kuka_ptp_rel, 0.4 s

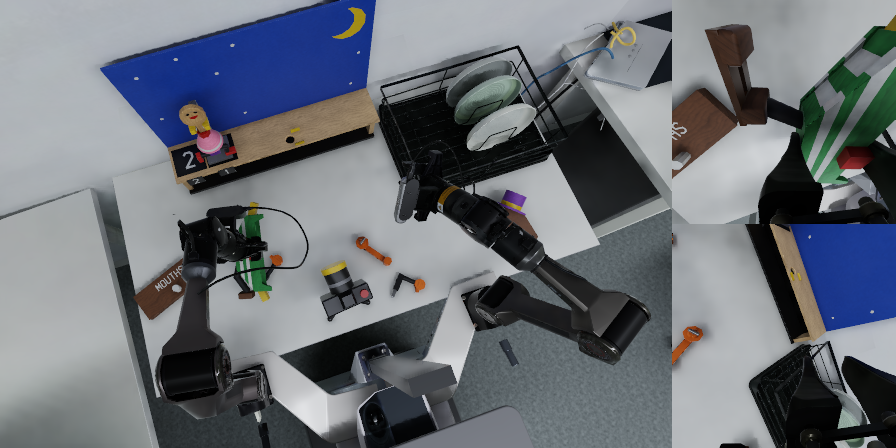R joints 27 60 -50 -17 33 -38, 303 -173 268, 75 21 -62, 65 -34 67, 34. L joints -10 92 -63 -11 64 11, 286 210 114, 0 -17 -99, -28 -95 16, 58. Camera 23 72 1080, 26 -8 -96, -32 -95 0

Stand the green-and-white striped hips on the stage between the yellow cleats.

R: PTP_REL {A1 1.63, A2 5.05, A3 -5.08, A4 0.60, A5 2.36, A6 -9.18}
R: GRIP(34.2)
L: PTP_REL {A1 -2.12, A2 3.09, A3 -4.64, A4 -6.15, A5 -1.19, A6 -7.28}
L: GRIP(16.7)
